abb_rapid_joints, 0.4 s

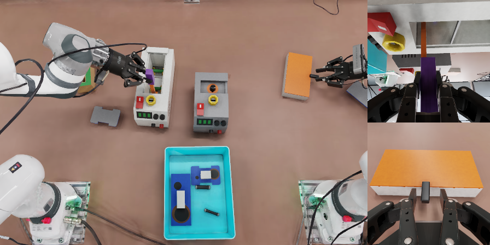R joints -70 43 47 -127 33 137 -133, 512 -545 50, 17 79 -58, 98 -21 0, 39. L joints 49 15 -76 -137 -62 144 -57, 430 163 200, -6 -76 -65, 99 -10 3, 24. Camera -38 27 1054, 32 1 -95, -1 -100 -1
T_ROB_R: MoveAbsJ [-70.1,42.8,47.1,-126.9,33.2,136.9,-133.2], vmax, fine, tool0;
T_ROB_R: g_MoveTo 39.0;
T_ROB_L: MoveAbsJ [49.2,14.7,-76.2,-137.4,-62.4,143.5,-57.0], vmax, fine, tool0;
T_ROB_L: g_MoveTo 23.6;

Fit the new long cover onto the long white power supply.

T_ROB_R: MoveAbsJ [-71.4,32.4,45.3,-128.4,28.7,132.6,-123.6], vmax, fine, tool0;
T_ROB_R: g_MoveTo 44.3;
T_ROB_L: MoveAbsJ [59.4,4.3,-84.7,-137.2,-68.2,135.0,-56.6], vmax, fine, tool0;
T_ROB_L: g_MoveTo 0.0;
